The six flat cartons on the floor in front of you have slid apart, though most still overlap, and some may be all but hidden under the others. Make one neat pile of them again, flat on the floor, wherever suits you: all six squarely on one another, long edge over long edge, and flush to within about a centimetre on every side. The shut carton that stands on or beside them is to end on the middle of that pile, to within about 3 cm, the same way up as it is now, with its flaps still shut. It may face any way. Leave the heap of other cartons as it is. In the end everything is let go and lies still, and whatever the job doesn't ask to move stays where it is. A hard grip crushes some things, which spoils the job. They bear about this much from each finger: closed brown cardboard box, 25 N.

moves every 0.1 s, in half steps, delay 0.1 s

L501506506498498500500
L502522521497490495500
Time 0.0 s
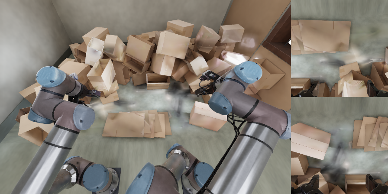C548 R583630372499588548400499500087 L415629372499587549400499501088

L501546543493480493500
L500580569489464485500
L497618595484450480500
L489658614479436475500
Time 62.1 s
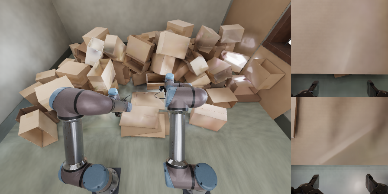C548 R551751470500600500505500600087 L428750422500600499490499401088

L498498498
R495500493
R483498474
R467498442
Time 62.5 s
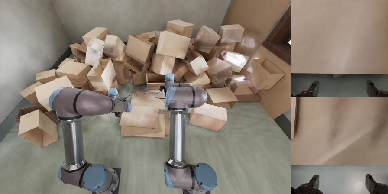C548 R551751470500600500505500600087 L428750422500600499490499401088

R448494406500504500500
R433490368
R422492333500506500500
R417492305500506500500
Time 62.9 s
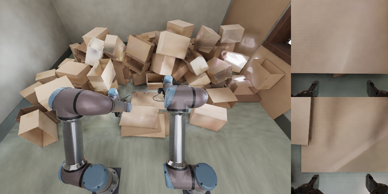C548 R545751460500600499506501600087 L428750422500600499490499401088

R417492287500506500500
R424492282500506500500
R435492291
R448494316500506500500
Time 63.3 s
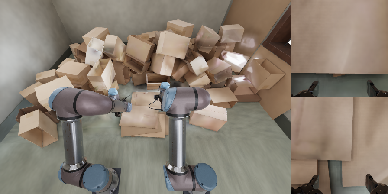C548 R536751435500600499509501600087 L428750422500600499490499401088

R464494358
R476496405
R487496446
R493496472
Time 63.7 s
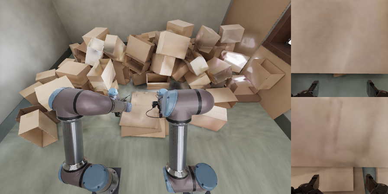C548 R530751417500600499511501599087 L428750422500600499490499401088

R497496487
R499496496
R498496498
R500496500
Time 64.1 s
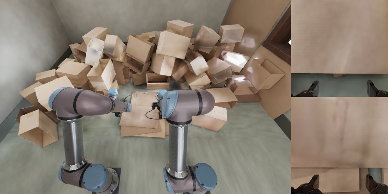C548 R530751414500600499511501599087 L428750422500600499490499401088

hold
hold
hold
hold
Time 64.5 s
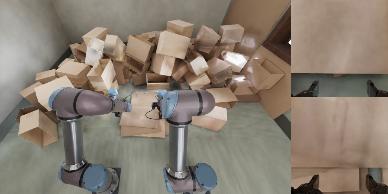C548 R530750414500600499511501599087 L428750422500600499490499401088

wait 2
R500508500 L500506502
R500514498 L499514504
R501516496 L499516506
R499522494 L498520508
R500522492 L498520508
R500524492 L496522507
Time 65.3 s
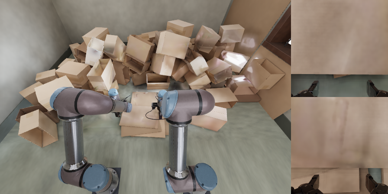C548 R530751414500600499511501599087 L428752422500600499490499401088

R500522492 L496520507
R499518494 L497516505
R499518494500500500500 L499514506
R499518494 L499514504
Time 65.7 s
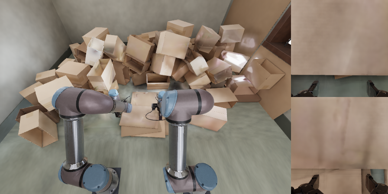C548 R530754414500600499511501599087 L428754423500600499490499401088

R499518496 L499514504502502500500
R499518496 L499514504
R499516496 L499512504
R499514496 L500512502
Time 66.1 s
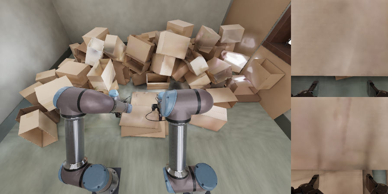C548 R530755413500600500511500599087 L428756423500600500489500401088

R499514496 L500512502
R499512496 L500510500
R499512496 L500510500
R499512496 L500508500
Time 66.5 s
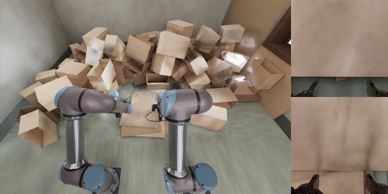C548 R530756413500600500511500599087 L428757423500600500489500401088

R499512496 L500508500
R499512496 L500508500
R498512498 L500510500
R498512498 L500510500
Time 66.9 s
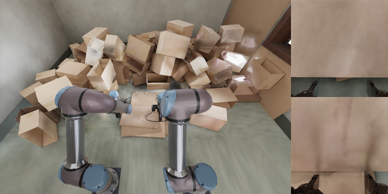C548 R530757413500600500511500599087 L428758423500600500489500401088

R498512498 L500510500
R498512498 L502510500
R498512498 L502508500
R498510498 L502506500
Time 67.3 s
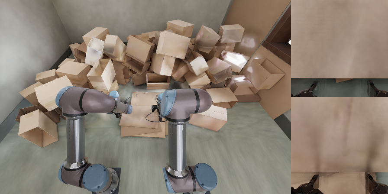C548 R530758413500600500511500599087 L428759423500600500489500401088

R498508498 L502504500
R498506498
R498506498
R498504498
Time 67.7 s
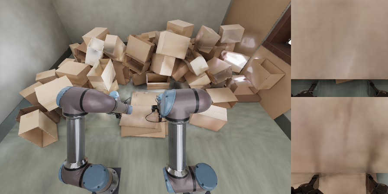C548 R530759413500600500511500599087 L428760423500600500489500401088

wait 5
R498500502 L502500500
R494500501 L506500499
R491500502 L508500500
R489500502 L511500498
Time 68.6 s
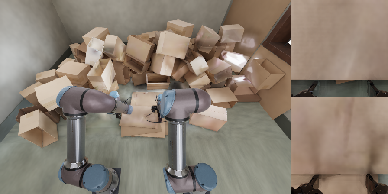C548 R529759413500600499511501599087 L428760423500600500489500401088

R489498504 L511500498
R489498504 L511500498
R491498502 L509500498
R493498503 L509500498
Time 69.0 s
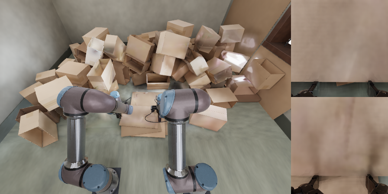C548 R528760413500600499511501599087 L429760424500600500489500401088

R493492503 L509494498
R493484503 L509486498
R493474503 L509476498
R493464505 L509468498
R493468505 L509472498
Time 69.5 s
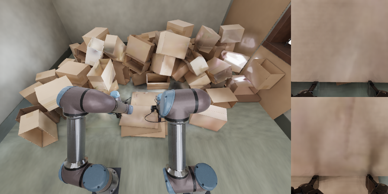C548 R528759412500600499511501599087 L429759423499600500489500401088

R493476505 L509478498
R493482505 L509486498
R493488505 L509492498
R493490505 L509496498
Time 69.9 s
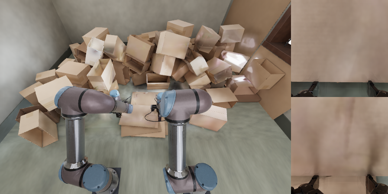C548 R528756412500600499511501599087 L429756423499600500489500401088

R493492505 L509498498
R493494505 L509498498
R493494505 L509498498
R493494505 L509498498
R493494505 L509498498
R493494505 L509498498
R493494505 L509498498
R493494505 L509498498
R493494505 L509498498
R497494514 L511498506
R499494524 L513498515
R503494535 L518498524
R508496542502498500500 L522500533
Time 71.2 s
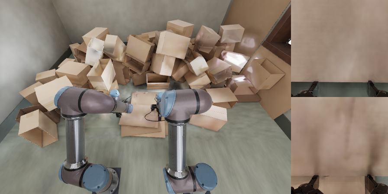C548 R528756413500600499511501599087 L429755424499600500489500401088

R509496547 L525502536
R510496549 L525502538498500498500
R512496551 L526502540
R512496551 L526502540
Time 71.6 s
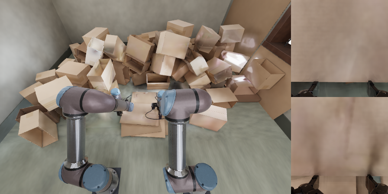C548 R530755419501600499511501599087 L431755429499600500490500401088

R512498551 L526502540
R510498549502498502500 L527502538498498498500
R510498549 L527502538
R512496551 L527502538
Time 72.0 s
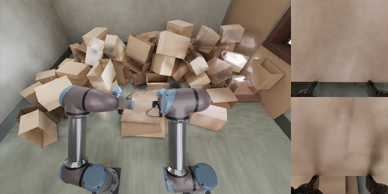C548 R532756424501600499510501599087 L433755434499600500490500400088

R510496551 L527500538
R510496551 L526500540
R510498551502498502500 L526500540
R510498551 L526500540
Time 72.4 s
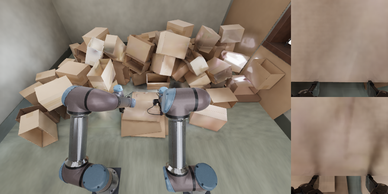C548 R534755430501600499510501600087 L435755439499600500491500400088

R510498551 L526502540
R510498549 L527502538
R510496549502498500500 L527502538498500498500
R510496549 L527502538
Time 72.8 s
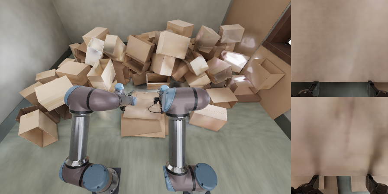C548 R536756435500600499509501600087 L437755444499600500491500400088

R510496551 L527502538
R512496551500498500500 L527502538500498498500
R512498551 L528502541
R512498551500498502500 L528502541
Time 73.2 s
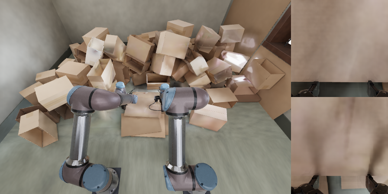C548 R538755440501600500509500600087 L438755448499600500492500400088

R512498551 L528500541
R510498549 L527500538
R510498549502498502500 L527500538
R508496549 L527502538
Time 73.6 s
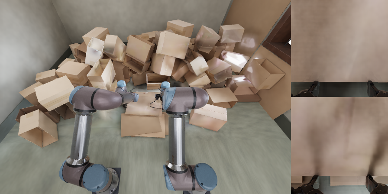C548 R540756446501600499508501600087 L440755453499600500493500400088

R510496549 L526502540
R510496551 L526502540498500500500
R510496551502498502500 L526502540
R510498551 L526502540
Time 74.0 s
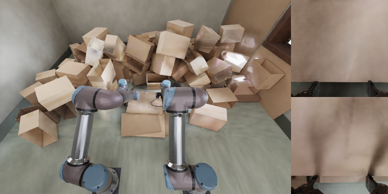C548 R542755452501600499508501600087 L442755459499600500493500400088

R510498551 L526502540
R508498549 L527502538
R508498549502498502500 L527502538498500498500
R508496549 L527502538
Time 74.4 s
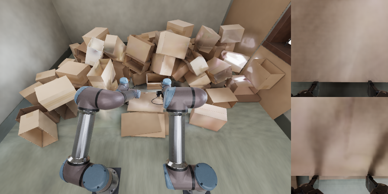C548 R544756457500600499507501600087 L444755464499600500493500400088

R510496549500496500500 L527502538
R510496551 L527502538498498498500
R510496551 L529502539
R510498549 L529502539
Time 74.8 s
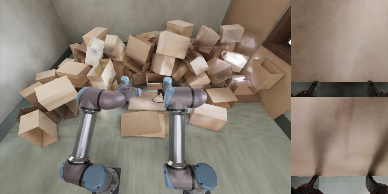C548 R546755462500600499506501600087 L446756468499600500494500400088

R509502545 L527506536
R510508543 L528510534
R506516532 L523518525
R501524523 L521526517
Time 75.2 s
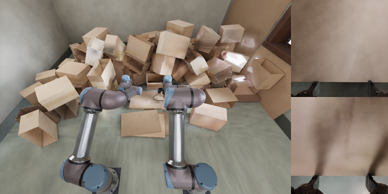C548 R548756468501600499506501600087 L448756474499600500495500400088

R499526514 L516530509
R496528509 L516532503
R494522507 L514524501
R495514505 L512516500
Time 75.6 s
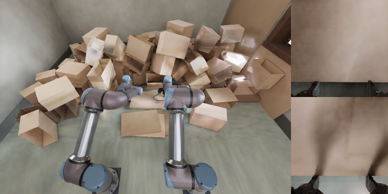C548 R548759469501600499506501600087 L448759475499600499495499400088

R499506504 L508510500
R505502503 L502506500
R509494504 L498498500
R514488503 L492492500
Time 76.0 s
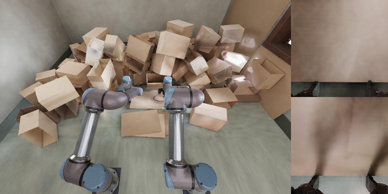C548 R549760470501600499506501600087 L449761475499600500495499400088

R514476503 L490480500
R512464502 L488468500
R512454502 L489456502
R508448502 L492450500
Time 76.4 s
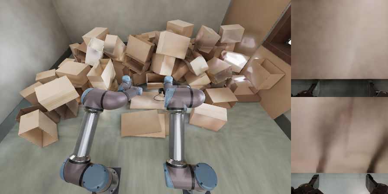C548 R550759470500600499505501600087 L448759475500600499495499400088

R508446502 L494448501
R506452501 L494454501
R504464501 L496466501
R504474501 L498476502
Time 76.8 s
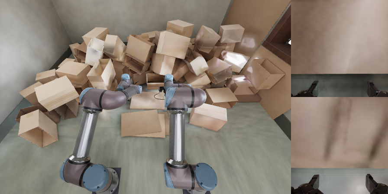C548 R550754470500600499505501600087 L447754475500600499495499400088

R504484503 L498484502
R504488503 L498490502
R502492502 L498494502
R502492502
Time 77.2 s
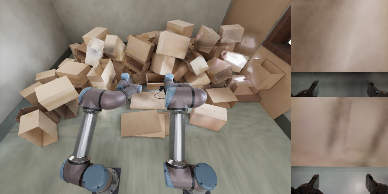C548 R551752470500600499505501600087 L447752475500600499494499400088

R502492502
R502494502
R502496502
hold
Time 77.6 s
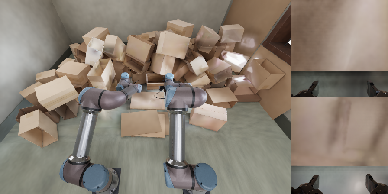C548 R551751470500600499505501600087 L447751475500600499494499400088

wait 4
L501502494
L498502481
L496500460500496500500
L491498435
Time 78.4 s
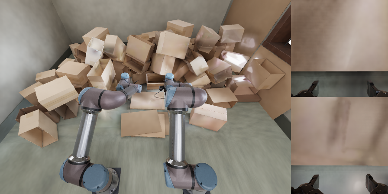C548 R551751470500600500505500600087 L447752474500600499494499400088

L488494408500492500500
L484496380500490500500
L479496353500490500500
L472496327500488500500
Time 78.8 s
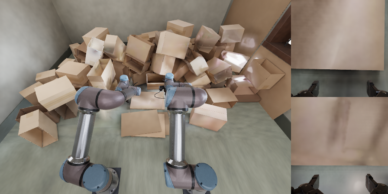C548 R551751470500600500505500600087 L445751465500600499497499400088

L466496305500488500500
L462496288500486500500
L458496275500486500500
L454496268500486500500
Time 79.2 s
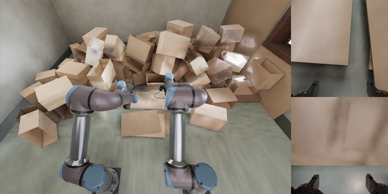C548 R551751470500600500505500600087 L441751443500600500502500400088

L452496268500488500500
L452496276500488500500
L453498290500490500500
L458498314500490500500
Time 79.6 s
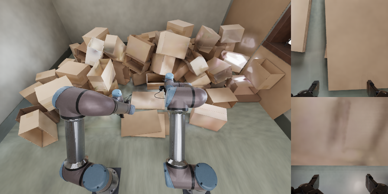C548 R551751470500600499505500600087 L436751416500600500508500400088

L464498346500492500500
L472498386500494500500
L483500425
L491500455
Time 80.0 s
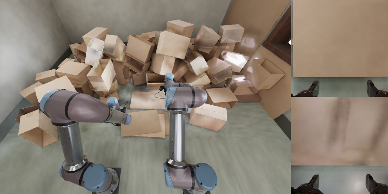C548 R551751470500600499505500600087 L431750397500600500511500401088

L495500476
L498500487
L499500494
hold
